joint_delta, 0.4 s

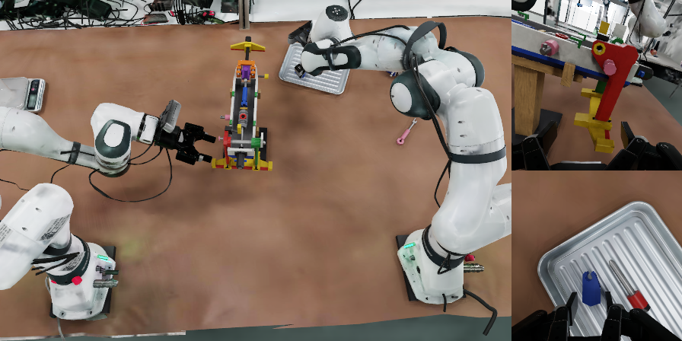R joints 19 50 5 -85 1 148 -17, 705 -211 32, 18 16 -97, 62 -78 -2, 40. L joints 59 79 -71 -154 13 173 72, 307 122 166, -20 -93 -31, -94 10 33, 83. Camera -271 20 1221, 43 -2 -90, -4 -100 0

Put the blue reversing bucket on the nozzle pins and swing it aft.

R508522494516494520506501 L500500500500500500500501
